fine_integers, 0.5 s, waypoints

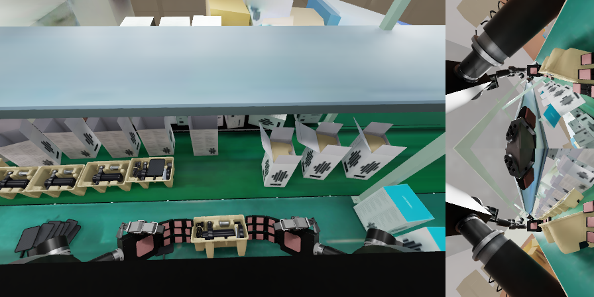R 300 -176 210, 75 58 31, -27 70 -66, 117, tips -38 84 166, 67 204 221, 70 228 193, 68 250 164. L 299 175 210, 75 -56 36, 22 72 66, 117, tips -32 -92 163, 47 -213 208, 52 -232 176, 54 -256 148. Base. Camera 114 -1 938, 61 -2 -79, -3 -100 1
30015,-17564,21017,-8203,9546,-946,11694,-3838,8417,16631,6692,20395,22098,6976,22764,19266,6757,25035,16382,29899,17470,20965,7867,9077,1279,11718,-3243,-9213,16330,4715,-21281,20818,5232,-23200,17610,5417,-25648,14848,0,0,0

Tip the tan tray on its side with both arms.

32537,-17550,21429,-8349,10681,-476,11697,-3811,8470,16561,6719,20418,22118,7004,22766,19265,6799,25010,16358,32381,17519,21284,7991,10174,859,11728,-3217,-9237,16304,4934,-21405,20895,5228,-23199,17610,5417,-25648,14848,18,1,2
